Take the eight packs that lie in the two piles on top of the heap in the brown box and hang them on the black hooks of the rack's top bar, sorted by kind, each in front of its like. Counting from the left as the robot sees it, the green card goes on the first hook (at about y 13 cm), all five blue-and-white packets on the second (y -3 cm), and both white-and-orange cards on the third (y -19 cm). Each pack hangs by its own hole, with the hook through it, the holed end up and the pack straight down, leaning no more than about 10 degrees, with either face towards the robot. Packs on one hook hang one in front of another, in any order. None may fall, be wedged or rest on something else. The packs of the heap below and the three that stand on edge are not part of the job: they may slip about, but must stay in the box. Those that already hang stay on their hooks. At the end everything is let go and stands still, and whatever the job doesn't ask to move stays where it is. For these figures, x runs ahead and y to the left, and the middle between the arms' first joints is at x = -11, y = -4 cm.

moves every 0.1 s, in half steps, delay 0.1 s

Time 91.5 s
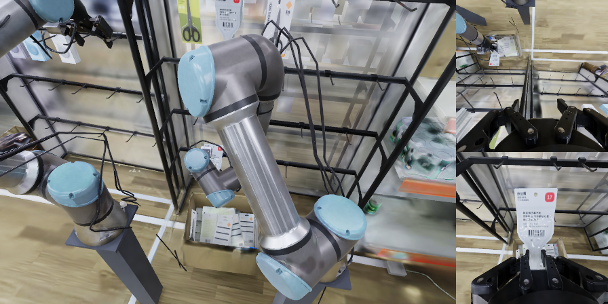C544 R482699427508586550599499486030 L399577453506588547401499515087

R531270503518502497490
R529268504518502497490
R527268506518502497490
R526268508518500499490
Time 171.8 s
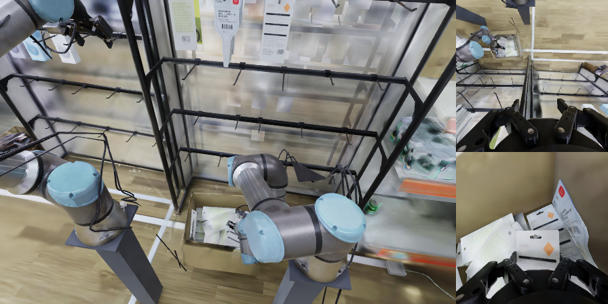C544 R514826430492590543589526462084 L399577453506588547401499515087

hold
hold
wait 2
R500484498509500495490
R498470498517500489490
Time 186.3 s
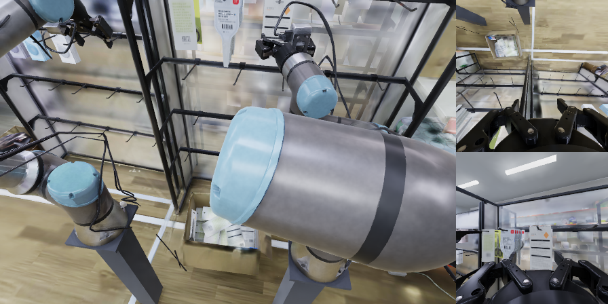C544 R535564441489496599599500511087 L399577453506588547401499515087

hold
hold
hold
hold
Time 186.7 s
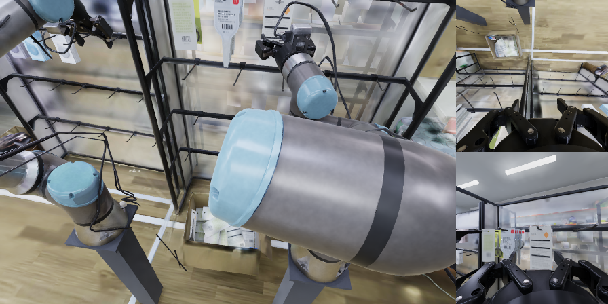C544 R535564441489496599599500511087 L399577453506588547401499515087

hold
hold
hold
hold
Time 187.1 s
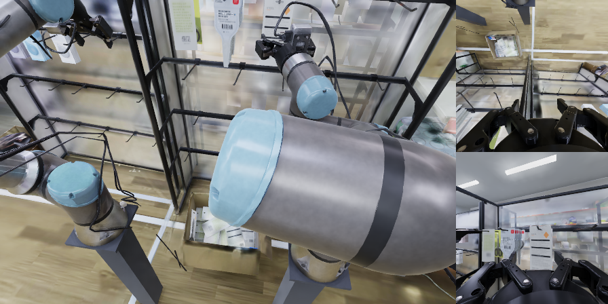C544 R535564441489496599599500511087 L399577453506588547401499515087

hold
hold
hold
hold
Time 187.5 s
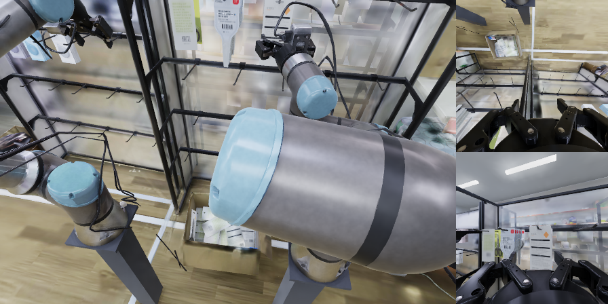C544 R535564441489496599599501511087 L399577453506588547401499515087

done
